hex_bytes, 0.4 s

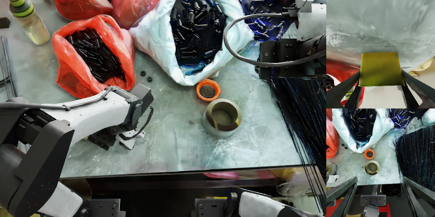R 253 378 279, 1 89 46, 100 -1 1, 98. L -186 654 240, -57 80 17, -32 -3 -95, 74. Camera 697, 2 90 43, 100 -2 0

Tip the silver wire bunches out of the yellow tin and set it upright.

80080080080080080000070B84F57078BAE5803ABA
